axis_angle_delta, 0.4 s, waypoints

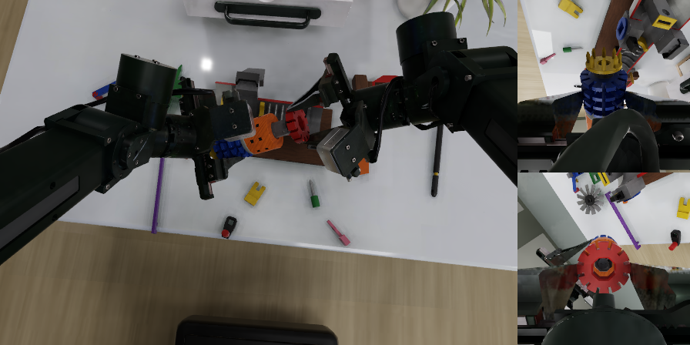R 408 -36 275, -3 82 -58, -53 -50 -69, 55. L 389 65 226, 25 -61 -75, 96 25 11, 56. Camera 207 12 773, 24 2 -97, 7 -100 0

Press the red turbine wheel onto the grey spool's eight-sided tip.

right position: 0.0 0.6 -0.4; rotation: 0.73 0.04 -0.68 0.7; gripper: 1.5
left position: 0.0 0.0 0.0; gripper: 1.5
